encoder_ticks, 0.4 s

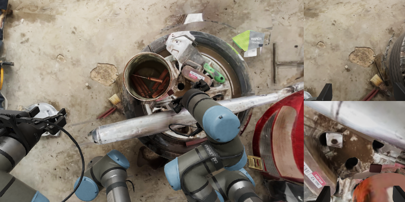R joints -56 -80 -112 -60 92 172, 472 -107 279, 22 20 -95, -67 74 0, 88. L joints -45 -55 -110 -86 71 40, 376 334 403, 46 -3 -88, 2 -100 5, 88. Camera 466 -16 990, -6 3 -100, 8 -100 -4
1408,1142,772,1371,3093,4005,88,1534,1427,791,1066,2855,2499,88

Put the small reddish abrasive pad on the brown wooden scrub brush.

1425,1136,747,1402,3092,4006,33,1534,1427,791,1066,2855,2499,88
